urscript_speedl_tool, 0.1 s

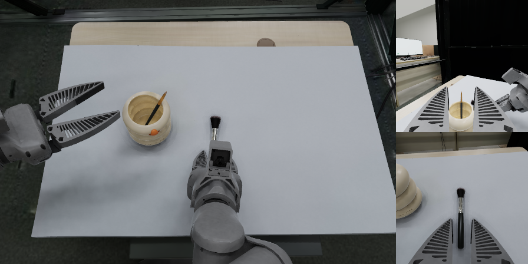R 55 720 240, 6 77 64, 100 1 -10, 42. L -157 534 283, 85 14 51, 51 0 -86, 59. Camera 738, 2 92 39, 100 -2 0

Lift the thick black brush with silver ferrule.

speedl(in_tool([0.020, 0.008, -0.010, 0.00, 0.00, 0.00]), a=5) # right
rq_move(167) # right
speedl(in_tool([0.000, 0.000, 0.000, 0.00, 0.00, 0.00]), a=5) # left
rq_move(128) # left
